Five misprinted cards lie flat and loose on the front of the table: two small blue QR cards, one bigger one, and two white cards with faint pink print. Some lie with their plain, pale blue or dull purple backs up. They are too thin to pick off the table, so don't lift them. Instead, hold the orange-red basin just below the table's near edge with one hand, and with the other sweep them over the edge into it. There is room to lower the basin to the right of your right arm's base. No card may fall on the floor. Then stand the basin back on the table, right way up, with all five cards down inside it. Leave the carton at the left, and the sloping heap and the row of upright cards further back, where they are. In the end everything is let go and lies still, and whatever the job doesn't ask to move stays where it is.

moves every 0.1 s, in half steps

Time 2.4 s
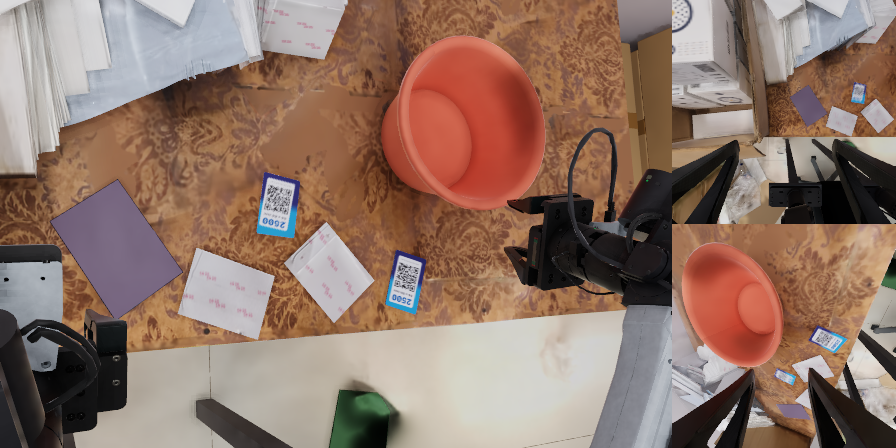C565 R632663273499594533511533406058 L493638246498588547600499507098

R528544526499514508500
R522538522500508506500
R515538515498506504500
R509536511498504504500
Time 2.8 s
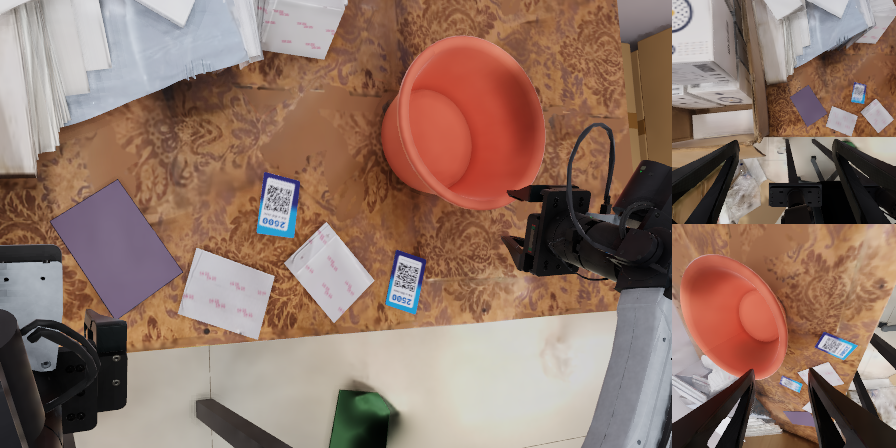C565 R635667277499594535507534406058 L493638246498588547600499507098

R505536508496502504500
R506536506496502504500
R506534506496502504500
R504534504496502504500
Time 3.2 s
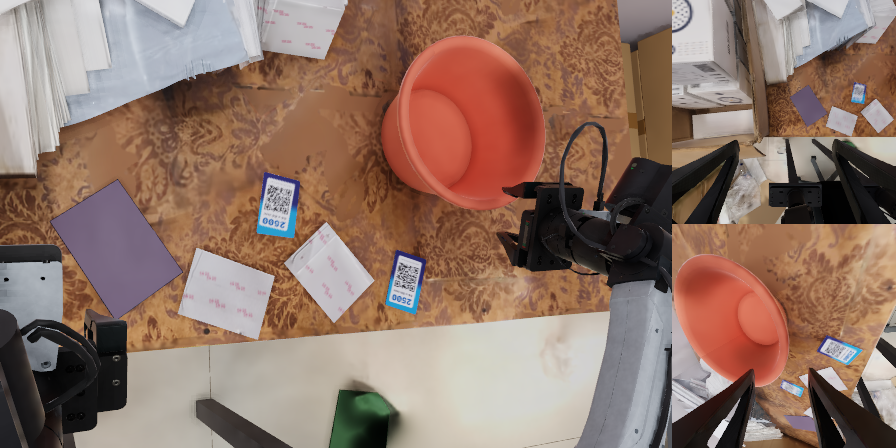C565 R636671278499594535506535406058 L493638246498588547600499507098

R502532504496502504500
R502532502496502504500
R500526500496502504500
R500520500496502504500
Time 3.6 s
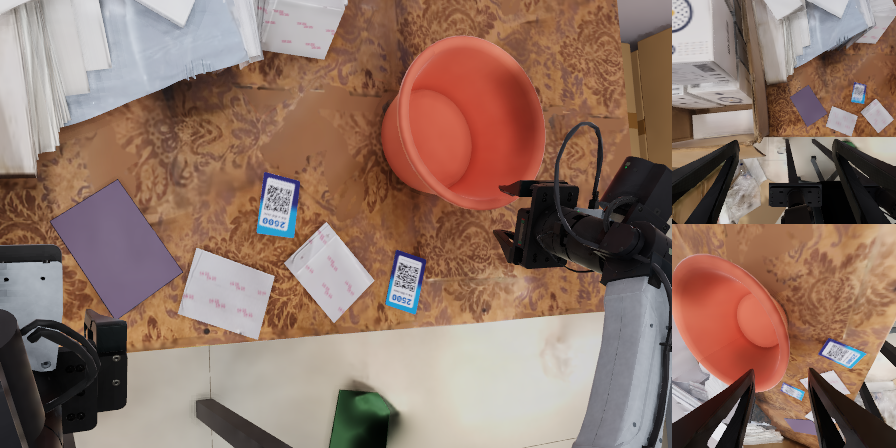C565 R637673279500594535506535407058 L493638246498588547600499507098

R498518498496502504500
R498516496494502504500
R498518496494500506500
R498516496494500506500
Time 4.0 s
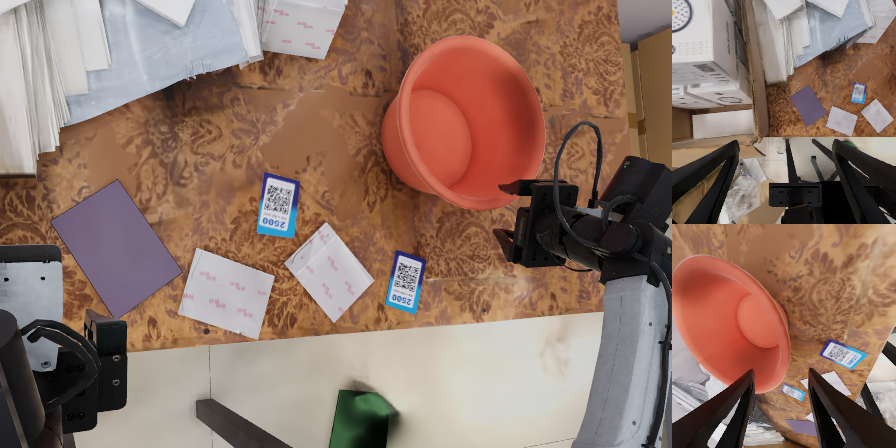C565 R637674279499594535506535406058 L493638246498588547600499507098

R498514496494500504500
R498506494
R498498494
R498496496
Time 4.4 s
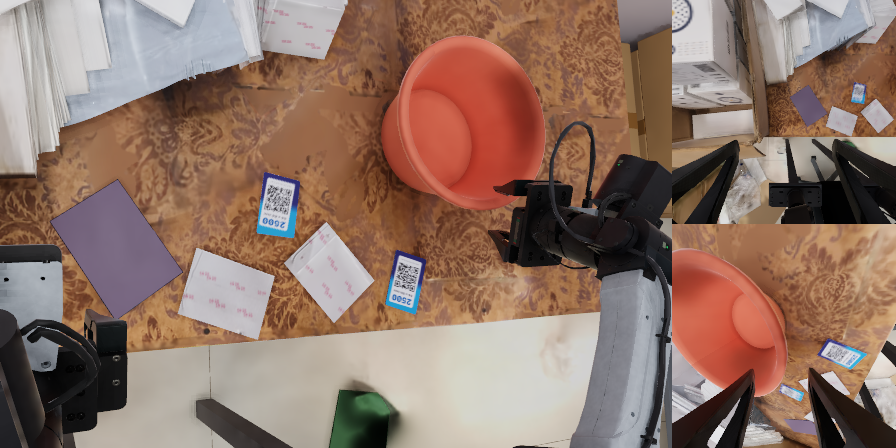C565 R636675279498594533505533406058 L493638246498588547600499507098

R500496498
R500496500
R502494500
R502494502
R502494502
R502494502
R502496502
R502496502
hold
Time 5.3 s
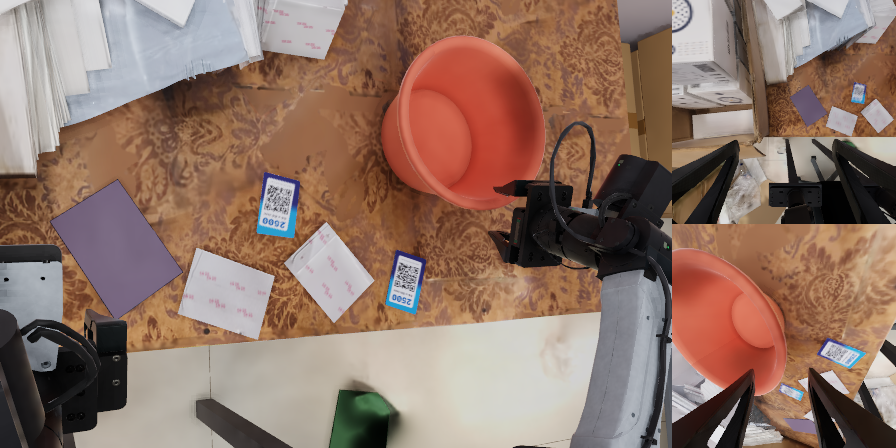C565 R636675279498594533505533406058 L493638246498588547600499507098

hold
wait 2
R500520506
R501540514
R502562522
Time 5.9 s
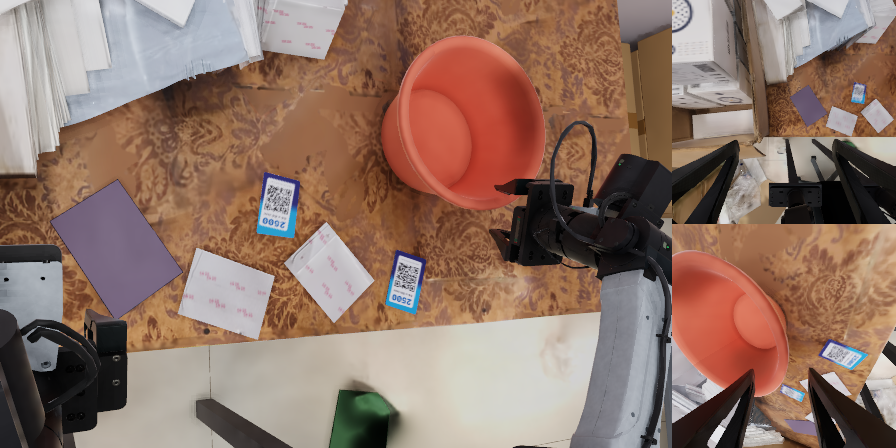C565 R637676280499594534505534406058 L493638246498588547600499507098

R502584528
R502584528
R500574526
R496558526
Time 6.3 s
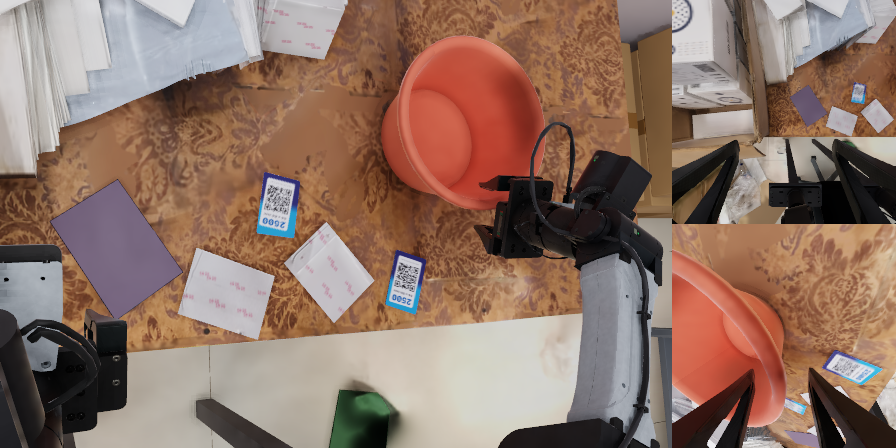C565 R638686282498595532504532405058 L493638246498588547600499507098

R494552526
R493544517500498500483
R491536509500500500483
R492528503498500500491
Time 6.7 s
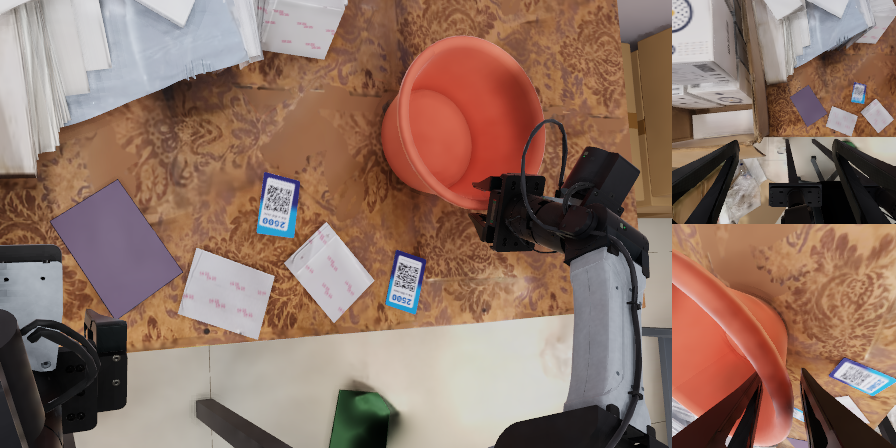C565 R638689285498594534504534406042 L493638246498588547600499507098

R492524503
R492520503
R492520503
R492520499498498502486
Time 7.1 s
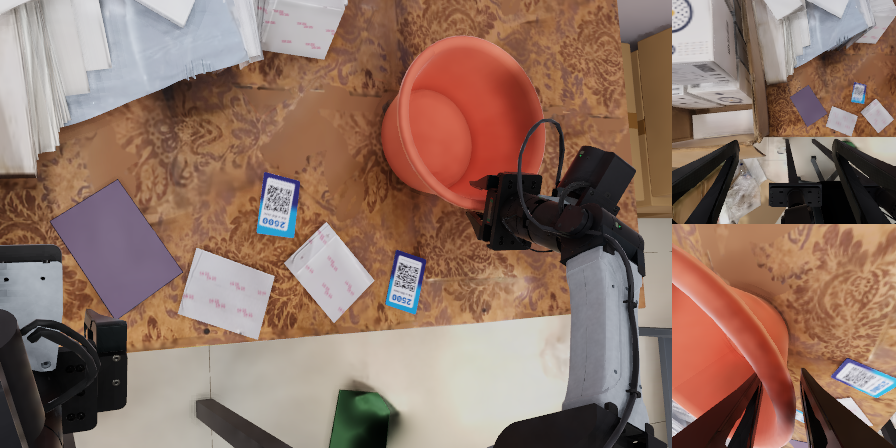C565 R638690285498594534504534406042 L493638246498588547600499507098

R496516498498498502486
R500510498498500500492
hold
hold
